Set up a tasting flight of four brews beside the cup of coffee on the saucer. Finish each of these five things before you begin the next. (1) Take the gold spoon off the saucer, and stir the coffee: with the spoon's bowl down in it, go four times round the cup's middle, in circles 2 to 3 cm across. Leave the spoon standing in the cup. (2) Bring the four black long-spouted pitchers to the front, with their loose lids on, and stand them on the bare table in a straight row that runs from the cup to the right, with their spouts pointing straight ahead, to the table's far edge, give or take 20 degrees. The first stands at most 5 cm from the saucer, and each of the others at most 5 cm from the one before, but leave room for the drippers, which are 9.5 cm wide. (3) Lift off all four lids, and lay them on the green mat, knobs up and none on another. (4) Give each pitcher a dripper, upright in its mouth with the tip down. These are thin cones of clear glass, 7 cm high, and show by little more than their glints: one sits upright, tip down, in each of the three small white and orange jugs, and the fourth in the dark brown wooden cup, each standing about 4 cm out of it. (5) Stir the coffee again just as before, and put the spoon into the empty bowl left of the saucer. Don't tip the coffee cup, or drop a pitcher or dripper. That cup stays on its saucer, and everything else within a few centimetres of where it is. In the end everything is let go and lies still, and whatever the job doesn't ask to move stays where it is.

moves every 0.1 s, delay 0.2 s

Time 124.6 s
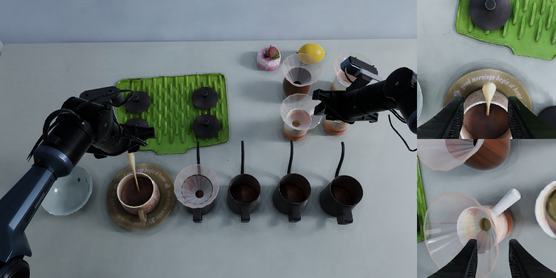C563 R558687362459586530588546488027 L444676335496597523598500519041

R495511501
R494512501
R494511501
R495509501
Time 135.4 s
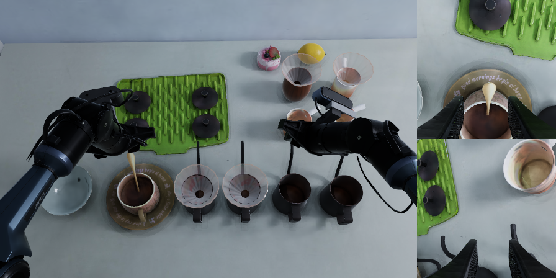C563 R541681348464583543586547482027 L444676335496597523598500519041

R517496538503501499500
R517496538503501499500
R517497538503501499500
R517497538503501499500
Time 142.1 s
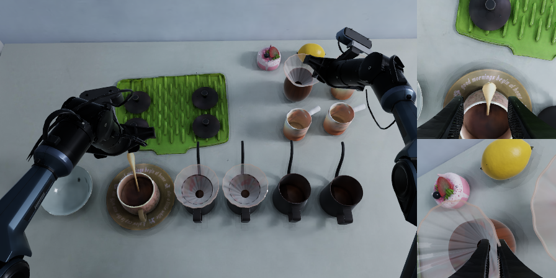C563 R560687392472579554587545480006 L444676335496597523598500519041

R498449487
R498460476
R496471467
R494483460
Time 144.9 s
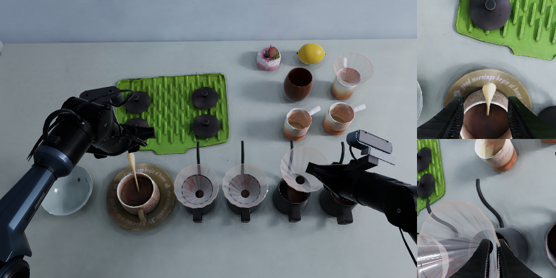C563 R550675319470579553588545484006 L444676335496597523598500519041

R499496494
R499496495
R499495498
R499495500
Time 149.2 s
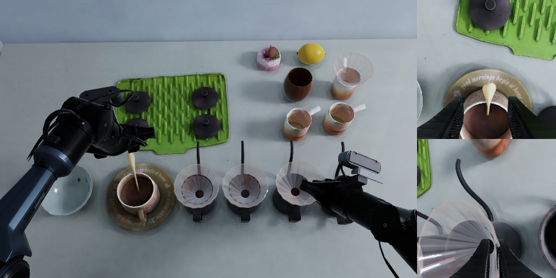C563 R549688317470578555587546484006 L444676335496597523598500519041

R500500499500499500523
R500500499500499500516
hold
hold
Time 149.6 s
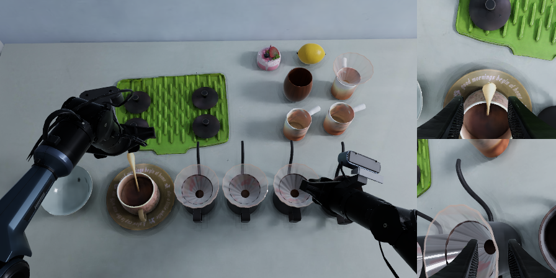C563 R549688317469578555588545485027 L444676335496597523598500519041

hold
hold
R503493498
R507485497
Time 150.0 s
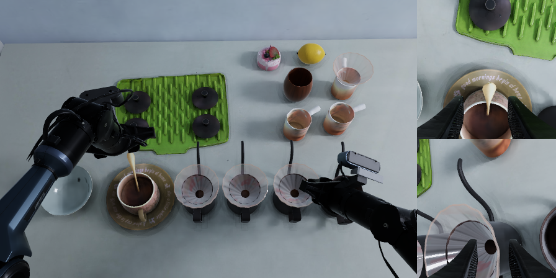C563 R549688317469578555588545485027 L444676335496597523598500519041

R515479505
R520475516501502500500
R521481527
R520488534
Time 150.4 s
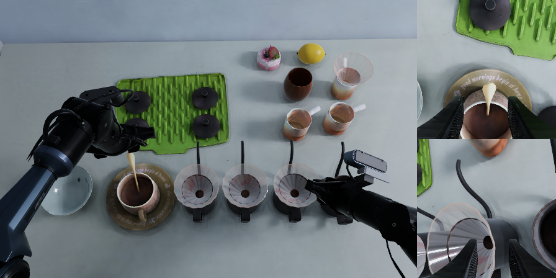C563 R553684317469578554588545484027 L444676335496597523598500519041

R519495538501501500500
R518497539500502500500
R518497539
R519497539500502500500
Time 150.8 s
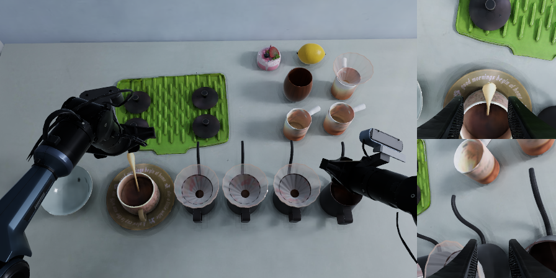C563 R560681328470578555587546483027 L444676335496597523598500519041

R519497539
R519497539501502500500
R519497539
R519497539501502500500
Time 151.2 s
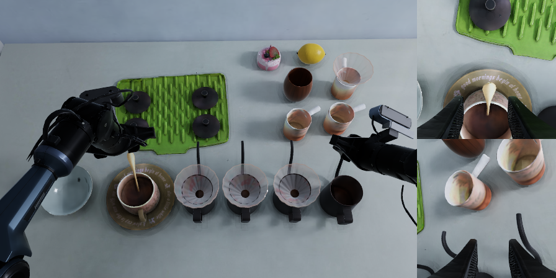C563 R566681340472578556587545481027 L444676335496597523598500519041

R519497539500502500500
R519497539500503500500
R519498539
R520499538500503500500
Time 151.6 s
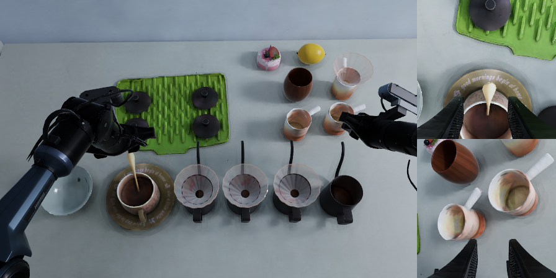C563 R573680354473577557586546479027 L444676335496597523598500519041

R521499538
R521498537
R521498537500503500500
R521498537
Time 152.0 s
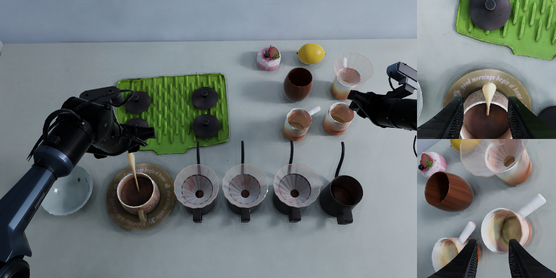C563 R579680365473577558586546478027 L444676335496597523598500519041

R521499537500503500500
R520499535
R515499525
R513499520499502499500
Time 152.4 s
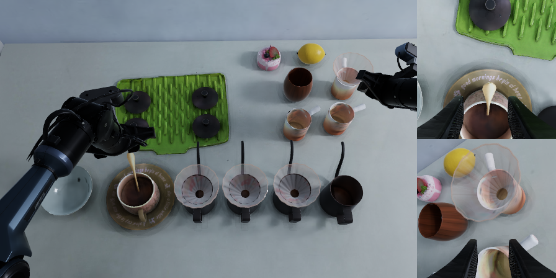C563 R586680377475577559585546476027 L444676335496597523598500519041

R512499518
R512498517
R511498515
R510499512500502500500
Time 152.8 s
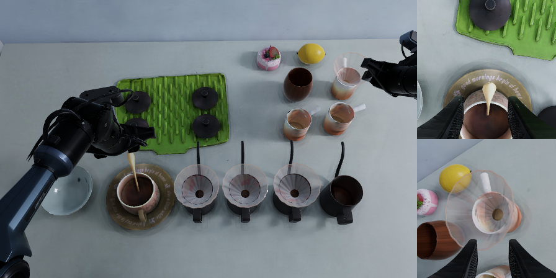C563 R589680383475578558585546475027 L444676335496597523598500519041

R509499511
R508499510
R508499510
R508498509
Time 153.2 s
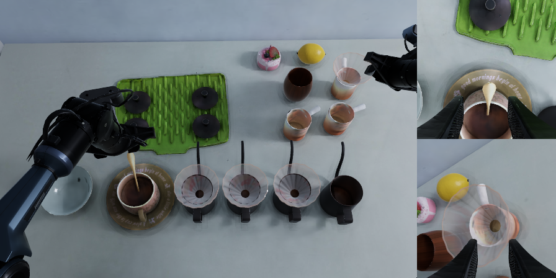C563 R591680386476577558585546474027 L444676335496597523598500519041

R508498508
R507499505
R505499503
R504499502
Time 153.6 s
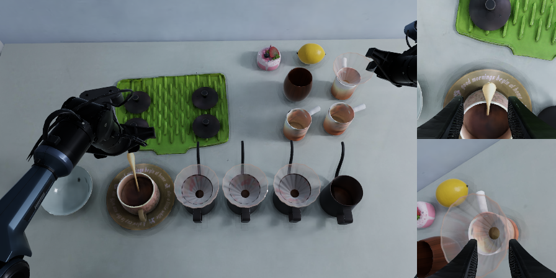C563 R592680388476577558585546474027 L444676335496597523598500519041

R504499502
R504499502
R504499502
R503499501
R503499501
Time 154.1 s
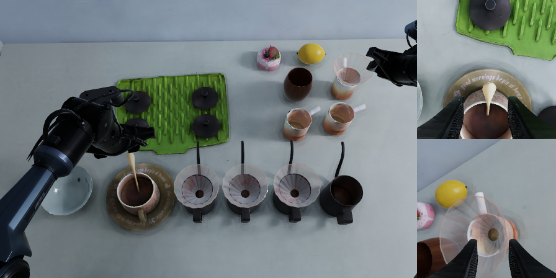C563 R593680389476578558585546474027 L444676335496597523598500519041

hold
hold
hold
hold
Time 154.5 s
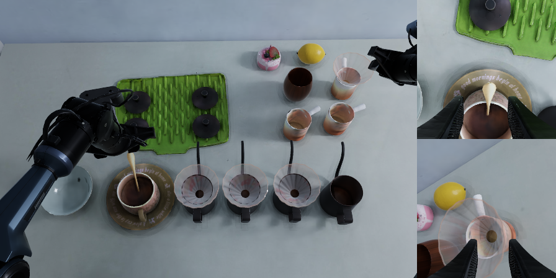C563 R593680389476578559585546473027 L444676335496597523598500519041

R500507502
R500514504
R499519506500501500500
R498518507
R497516507
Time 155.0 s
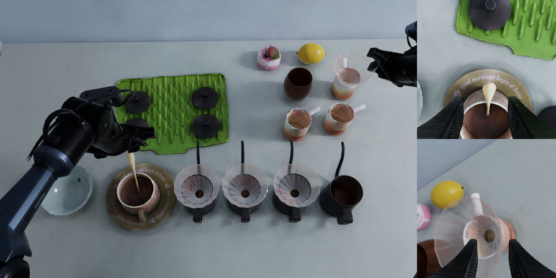C563 R594684389477578557585545472027 L444676335496597523598500519041

R496514506
R495511505
R495508504
R494507504
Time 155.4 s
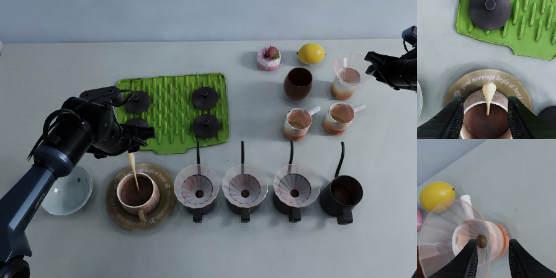C563 R594688390477578558584545471027 L444676335496597523598500519041

R493508505
R492509505
R492508505
R493505504
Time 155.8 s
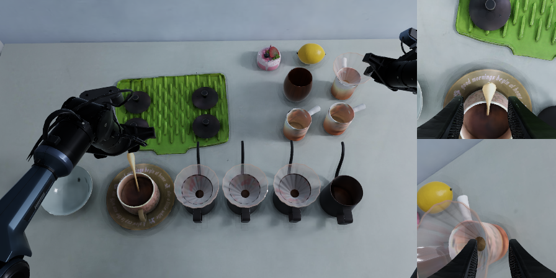C563 R594690391477578558584545471027 L444676335496597523598500519041

R495503502
R496501502
R496501502
R496501501
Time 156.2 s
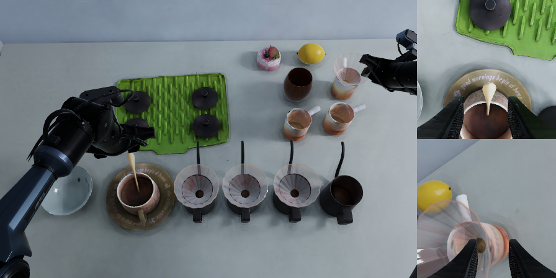C563 R593691392477578558584545472027 L444676335496597523598500519041

R497500501
hold
hold
hold
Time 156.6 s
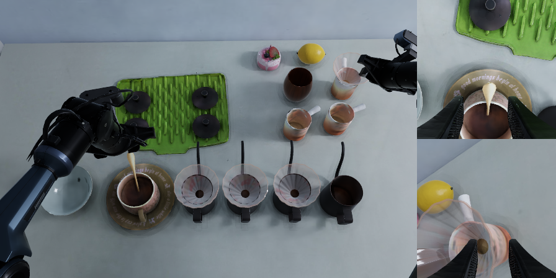C563 R592691392477578558584546472027 L444676335496597523598500519041

hold
R500499500500500500472
R500500500500500500472
R500500500500500500486
R501503499500500499494
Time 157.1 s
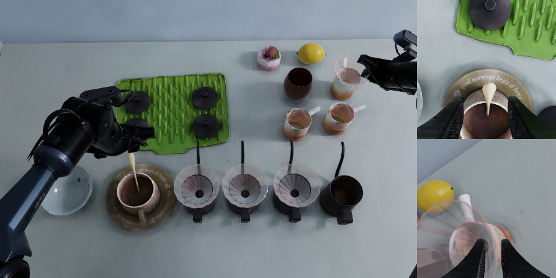C563 R592690393477577559584546472006 L444676335496597523598500519041

R502503499499500499495
R502503499499500499495
R501494498
R501486498
R500473498
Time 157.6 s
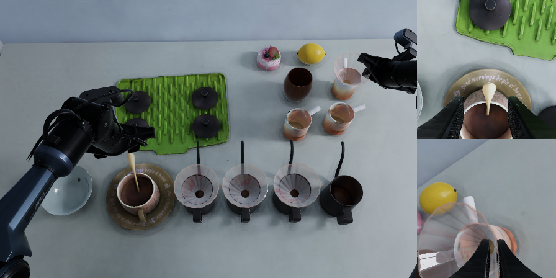C563 R592690393477577559584546472006 L444676335496597523598500519041

R500461498
R499451496
R498445494
R496452482
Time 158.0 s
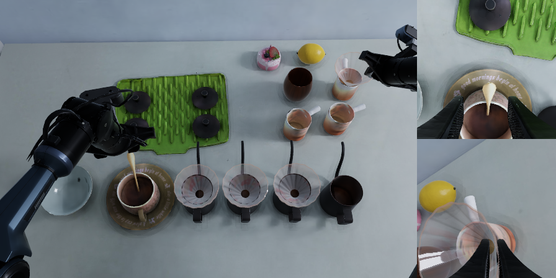C563 R592685392478580556585544471006 L444676335496597523598500519041

R494461472
R493474464502499501495
R493483462
R494487463503499501495
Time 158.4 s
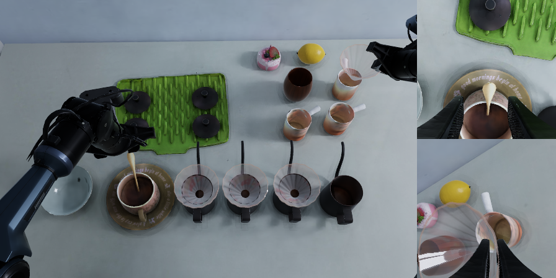C563 R590675382477580556585544472006 L444676335496597523598500519041

R495487464504500501495
R496486464504501501495
R497487464504501501495
R497488464504501501495
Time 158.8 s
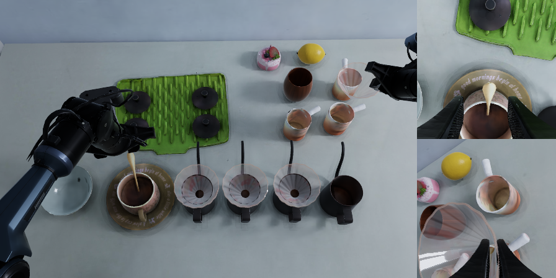C563 R587675370476580555586544473006 L444676335496597523598500519041

R496489464504501501495
R496490464504501501495
R496490464504501501495
R496491464504501501495
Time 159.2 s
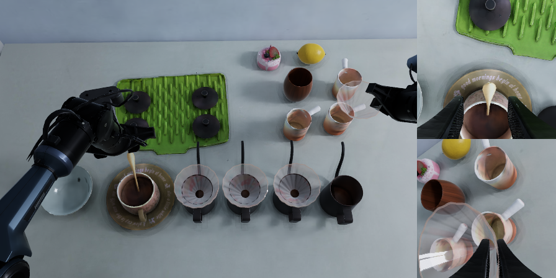C563 R584674357475580555586544474006 L444676335496597523598500519041

R496491464503501501495
R496492464503501501495
R496493463503501501495
R495494463503501501495
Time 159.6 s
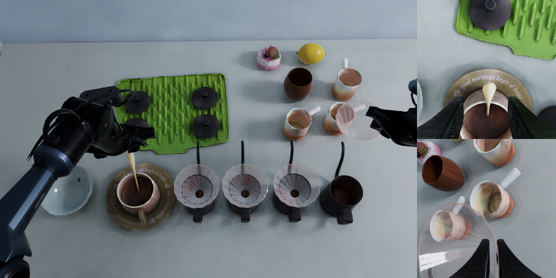C563 R582674344475580555586545475006 L444676335496597523598500519041

R495494463
R494495463
R494496465502500501495
R495496474
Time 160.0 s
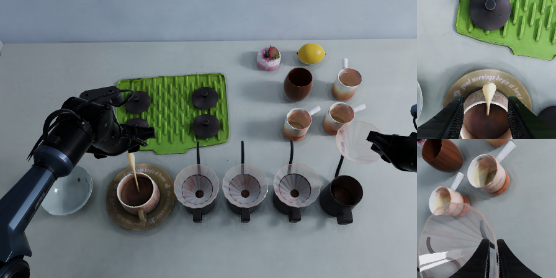C563 R580674331476579556586544475006 L444676335496597523598500519041

R495496478
R495496480
R494496481
R494496483
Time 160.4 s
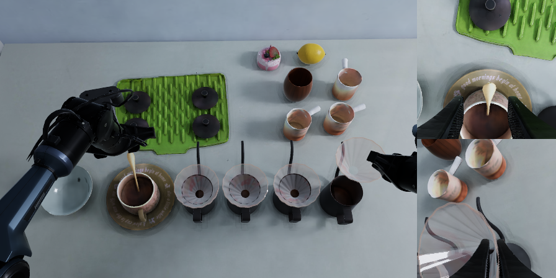C563 R579674322476579557587544476006 L444676335496597523598500519041

R495496487
R496496489
R496496490
R496496490
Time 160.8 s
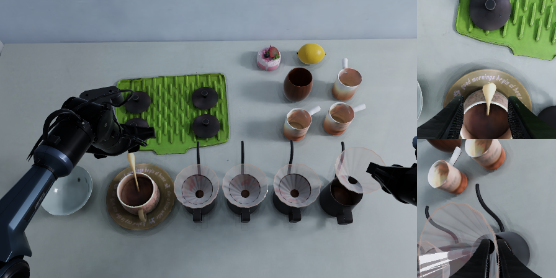C563 R578675318476579557587544476006 L444676335496597523598500519041

R496497490
R496497491
R496496494
R497495497
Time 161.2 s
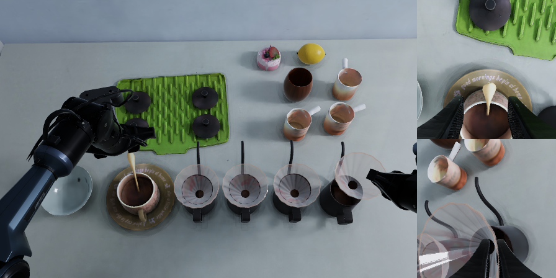C563 R577675315476579557587544476006 L444676335496597523598500519041

R497495499
R498496499
R497496499
R497496499
R498496499
R498497500
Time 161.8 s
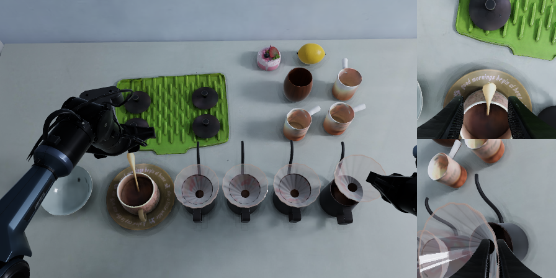C563 R577675315475578557586545476006 L444676335496597523598500519041

R499498500
hold
hold
hold
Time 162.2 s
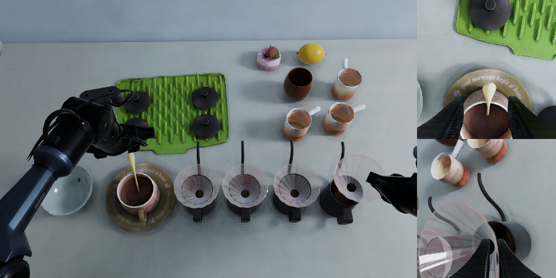C563 R576674314475578557586546476006 L444676335496597523598500519041

hold
R501506501500499501495
R501512501499499503495
R502521501499499504495
R502527501498499505495
R502525501498500504495
R503521502
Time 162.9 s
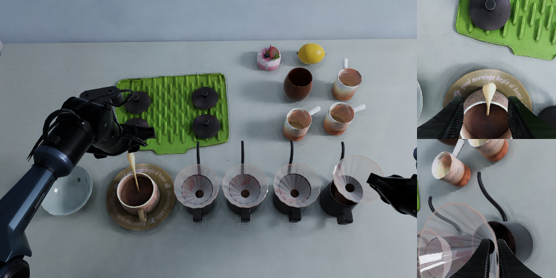C563 R576678314470577557584550477006 L444676335496597523598500519041

R504518502
R504517502
R504516501
R503515501499500500495
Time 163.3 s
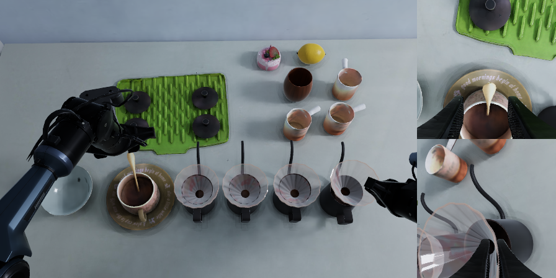C563 R577683315468576557583551477006 L444676335496597523598500519041

R503511500
R502511500
R502512500
R502513500
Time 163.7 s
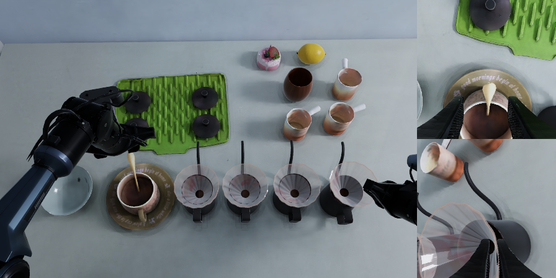C563 R577686315468575557583552478006 L444676335496597523598500519041

R502511499
R502508499
R502506499
R502506499
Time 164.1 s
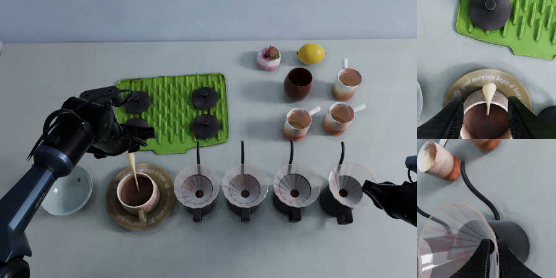C563 R577687315468575557583552478006 L444676335496597523598500519041

R502506499
R502506499
R502505499
R501503499
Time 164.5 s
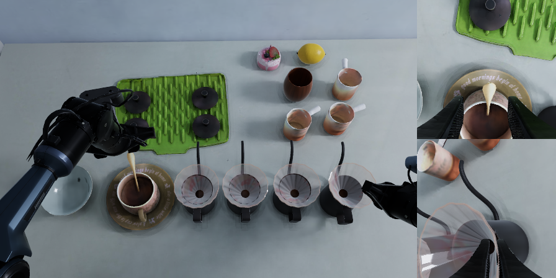C563 R577688315468576557583552477006 L444676335496597523598500519041

hold
hold
hold
R500500500500500500523 L500500500500500500492
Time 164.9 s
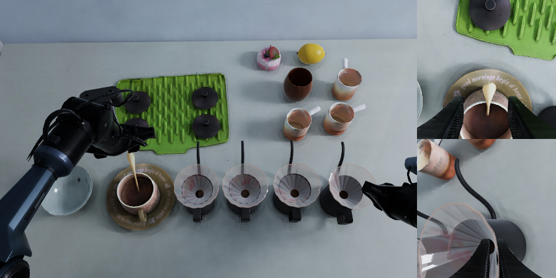C563 R577689315468576556583551477006 L444676335496597523598500519041

R500500500500500500523 L500499500500500500492
R500500500500500500516 L500500500500500500495
hold
hold
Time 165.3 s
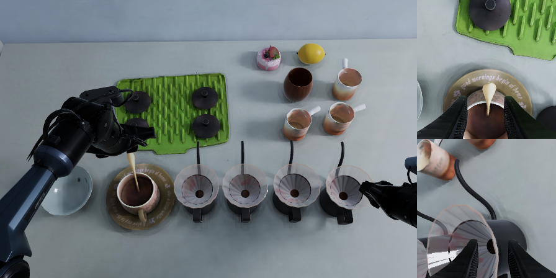C563 R577689315468576557583551477027 L444676335496597523598500519033

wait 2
R503494498 L501506500497501499500
R506488496 L502512500494501498500
R513479494 L502521500489501498500
R515471494 L503528499486500497500
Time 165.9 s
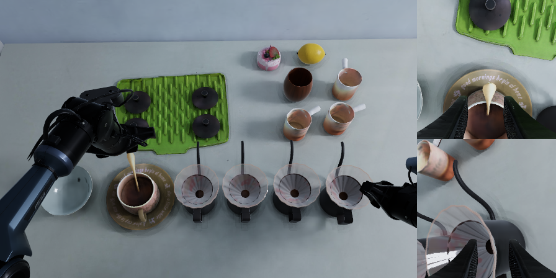C563 R579688314470576557582551475027 L445678335496598520598500518033

R519469495 L503531498484500496500
R519471497 L502529498485500496500
R513479497 L501520498489501497500
R511483498 L501513498492500498500
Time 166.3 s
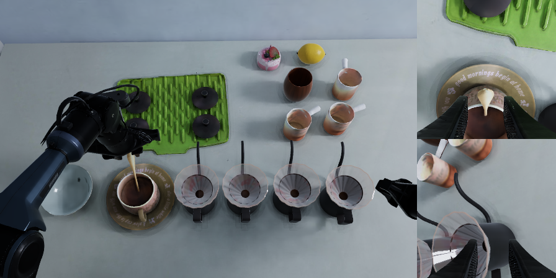C563 R585680314470576558582551476027 L446687336499600507598500518033

R510486498 L500508498495500498500
R510486499 L500506499496500498500
R508489500 L500506499496500499500
R506491499 L500505499496500499500
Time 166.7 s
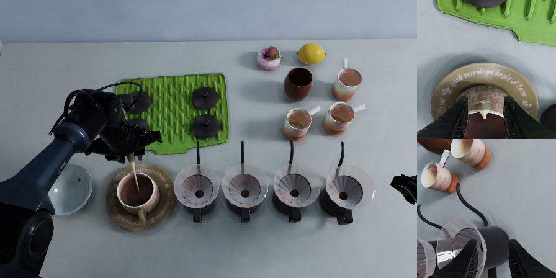C563 R590674314470576558583551476027 L446691335500600500598500518033

R506492499 L500503498
R505493499 L500502498
R505493499 L500501498
R505493499
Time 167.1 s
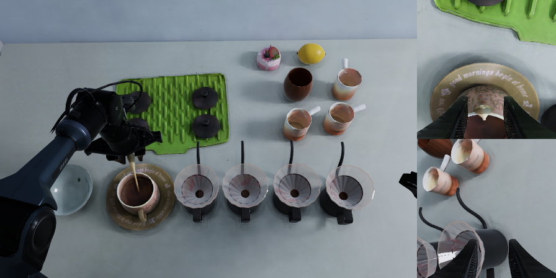C563 R592673314470576558583551476027 L446691335500600499598500518033

R503494499
R501496499
R500498498
R499498498
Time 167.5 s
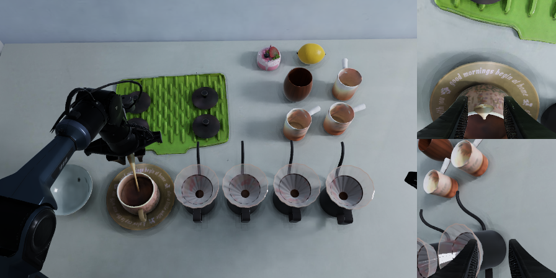C563 R594671314470576558583551476027 L446691335501600498598500518033

R499498498
R499498498
R499498499
hold
